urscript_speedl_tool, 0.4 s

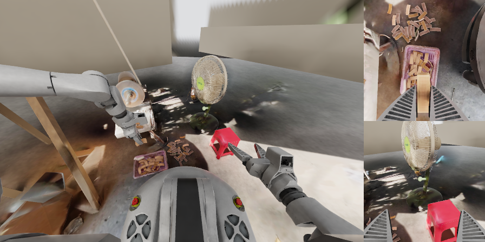R 301 424 294, 2 38 93, 100 1 -3, 119. L -258 525 394, 7 99 11, 39 7 -92, 22. Base. Camera 979, 0 67 74, 100 0 0

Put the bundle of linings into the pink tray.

speedl(in_tool([0.000, 0.000, 0.000, 0.00, 0.00, 0.00]), a=5) # right
rq_move(2) # right
speedl(in_tool([0.046, 0.004, 0.271, 0.09, -0.01, 0.14]), a=5) # left
rq_move(255) # left
set_base([0.000, 0.000, 0.000])
